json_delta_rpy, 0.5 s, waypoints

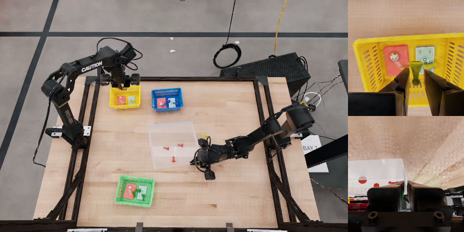R -96 -73 32, -12 77 -63, -99 -13 2, 2. L 259 263 96, -1 0 -100, 2 -100 0, 11. Camera -315 5 1036, 41 1 -91, 1 -100 -1

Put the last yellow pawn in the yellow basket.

{"right": {"position": {"x": 0.3, "y": 0.0, "z": -0.1}, "rotation": {"roll": 0.0, "pitch": 0.1, "yaw": 0.0}, "grip": 0.00}, "left": {"position": {"x": 0.2, "y": -0.2, "z": -31.2}, "rotation": {"roll": 0.0, "pitch": 0.1, "yaw": 0.2}, "grip": 0.00}}
